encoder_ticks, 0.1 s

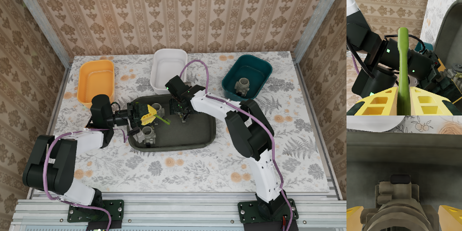R joints 35 123 92 -36 13 33, 409 -20 49, 43 6 -90, 8 -100 -3, 71. L joints -14 88 33 43 68 95, 303 92 187, 19 -98 -8, -12 6 -99, 12. Camera -154 -19 956, 50 4 -86, 1 -100 -5
2450,3451,3100,1636,2196,2419,71,1891,3053,2427,2540,2818,3132,12

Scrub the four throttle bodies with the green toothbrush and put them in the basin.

2446,3454,3075,1636,2186,2413,72,1891,3053,2427,2540,2818,3132,0
